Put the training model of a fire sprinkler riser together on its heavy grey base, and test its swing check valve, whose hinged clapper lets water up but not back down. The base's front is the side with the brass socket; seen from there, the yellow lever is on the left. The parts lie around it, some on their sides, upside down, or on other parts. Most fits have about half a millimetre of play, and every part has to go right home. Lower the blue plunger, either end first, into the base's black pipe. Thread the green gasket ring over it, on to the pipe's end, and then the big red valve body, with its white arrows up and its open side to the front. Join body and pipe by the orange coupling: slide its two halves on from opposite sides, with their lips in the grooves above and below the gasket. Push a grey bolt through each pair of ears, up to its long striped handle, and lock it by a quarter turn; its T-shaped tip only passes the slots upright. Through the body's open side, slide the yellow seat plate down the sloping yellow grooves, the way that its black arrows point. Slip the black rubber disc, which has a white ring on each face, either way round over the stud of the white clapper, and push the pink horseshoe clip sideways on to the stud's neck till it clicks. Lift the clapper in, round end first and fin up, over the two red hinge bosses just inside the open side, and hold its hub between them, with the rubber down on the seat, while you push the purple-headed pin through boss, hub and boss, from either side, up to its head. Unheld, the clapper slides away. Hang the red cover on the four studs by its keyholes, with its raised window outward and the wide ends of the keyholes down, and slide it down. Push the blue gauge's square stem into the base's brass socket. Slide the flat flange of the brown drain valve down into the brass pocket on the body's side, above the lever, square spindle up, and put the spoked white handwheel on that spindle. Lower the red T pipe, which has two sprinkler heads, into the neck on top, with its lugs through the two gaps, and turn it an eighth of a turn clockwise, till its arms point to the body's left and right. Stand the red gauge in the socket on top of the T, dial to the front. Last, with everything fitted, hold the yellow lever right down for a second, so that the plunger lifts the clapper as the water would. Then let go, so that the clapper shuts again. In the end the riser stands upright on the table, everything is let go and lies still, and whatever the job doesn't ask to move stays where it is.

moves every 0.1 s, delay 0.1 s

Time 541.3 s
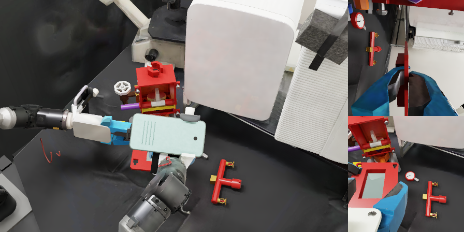C551 R499709395507559580599501490078 L480733418600508495509405530004

R485488511505496504508 L501506504426496502496
R484493513505496505512 L500507504426496503496
R486497515504497505509 L500506506427495503496
R489504517504498504500 L501506507432495502496
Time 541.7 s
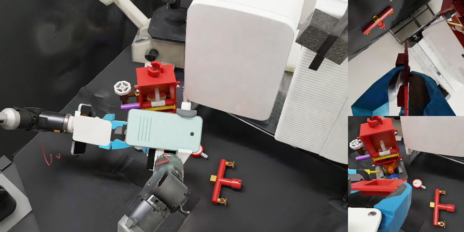C551 R495705398503555583600506493091 L480733417599509493511446583004

R491511518503498504500 L501506506438495502496
R493520517501499504500 L501506505459497502496
R494523515 L501506503478498501496
R497520512 L501506501491499501496
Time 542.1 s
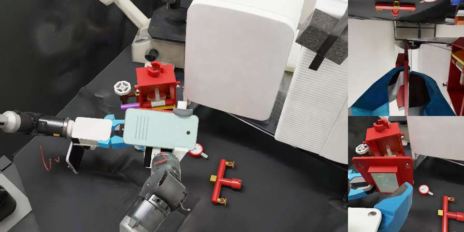C551 R491708403499551586600509496094 L479733419599509494506503600004

R500519508 L501506500495500501496
R501519506499500499500 L501506500496500501496
R501519504 L501506500496500501496
R500517504498500499500 L501506500
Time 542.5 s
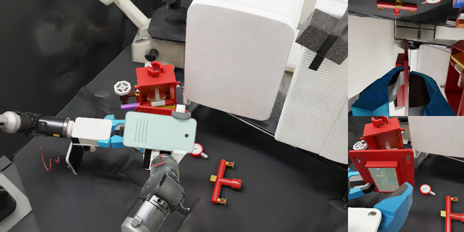C551 R491713405499551586600509496094 L479733419599509494506505600004

R500515504 L501504500
R501514504 L501502500
R502516503
R502517502497501499500
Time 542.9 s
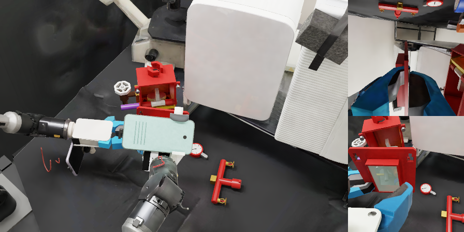C551 R490715405499552586600508496094 L480734419599509494506507600004

R501514502
R502511502
R503509501
R503508501
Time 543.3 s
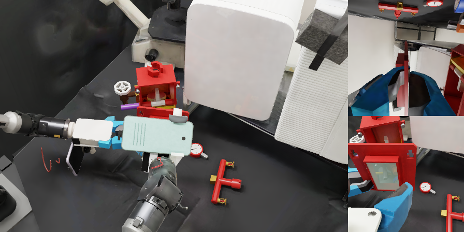C551 R490717406500552585600507496094 L480734419599509494506507600004

R503509501
R503509501
R502507501
R501504500
hold
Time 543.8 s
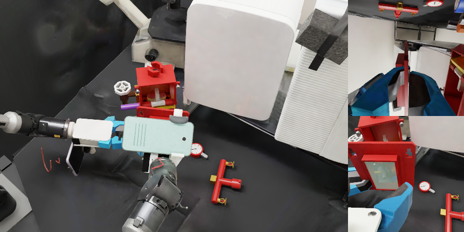C551 R490718406500553585600507495094 L480734419599509494506507600004

hold
hold
hold
hold
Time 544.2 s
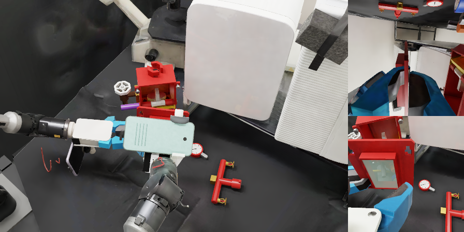C551 R491720406500554584600507495094 L480734419599509494506507600004

hold
R500502508
R499504516499499500500
R500503514
R501504514
R501503513
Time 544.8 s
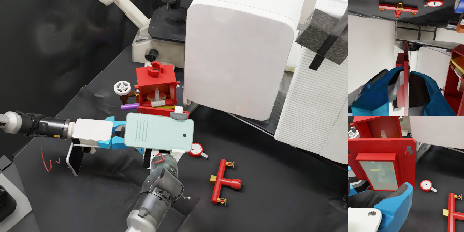C551 R490722409499556583600508496094 L480734419599509494506507600004

R501501513
R501500509
R501501508
R500502507
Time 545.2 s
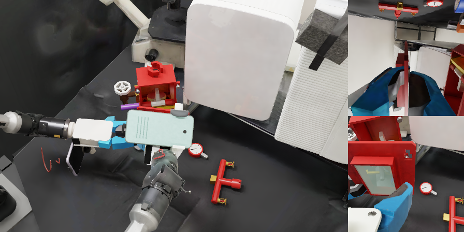C551 R490724413499555583600507496094 L480734419599509494506507600004

R500503508
R500503508
R500503508
R500502506
